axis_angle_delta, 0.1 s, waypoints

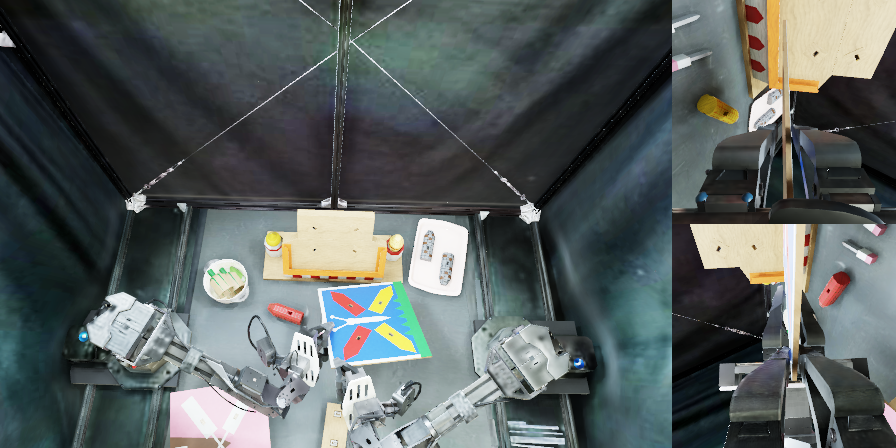R -64 -11 253, 81 30 -51, -52 -3 -85, 4. L 22 7 196, 79 -41 -45, 51 4 86, 9. Camera -217 18 1244, 43 -2 -90, 2 -100 3

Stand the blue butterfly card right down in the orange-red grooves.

right position: 0.0 0.0 0.0; rotation: 0.42 -0.54 -0.73 0.7; gripper: 0.0
left position: -0.1 0.1 0.4; rotation: -0.78 0.61 0.13 0.6; gripper: 0.0
